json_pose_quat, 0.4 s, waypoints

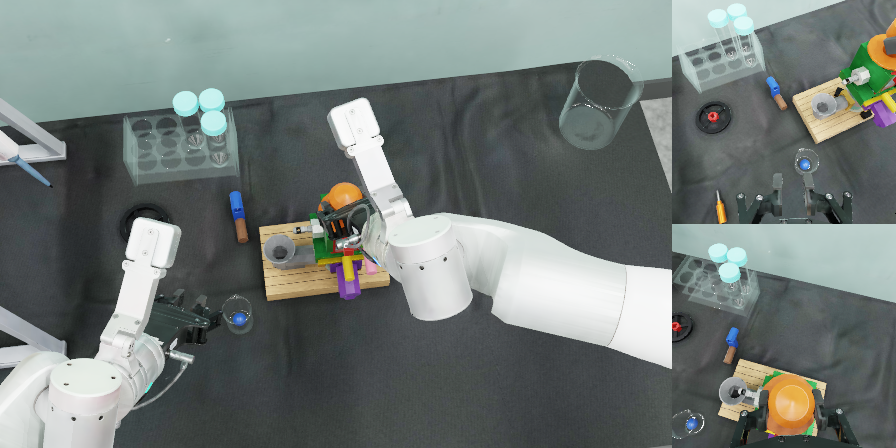R 547 6 192, 67 22 -71, 32 -95 1, 41. L 447 203 173, 66 -27 -71, -38 -92 -1, 19. Camera 86 69 1083, 44 -5 -90, -11 -99 0
{"right": {"position": [0.547, 0.006, 0.192], "rotation": [0.059, -0.912, -0.153, -0.377], "gripper": 0.041}, "left": {"position": [0.447, 0.203, 0.173], "rotation": [0.072, 0.906, -0.180, 0.377], "gripper": 0.019}}

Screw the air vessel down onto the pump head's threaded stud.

{"right": {"position": [0.549, 0.012, 0.196], "rotation": [0.002, -0.922, -0.016, -0.387], "gripper": 0.039}}
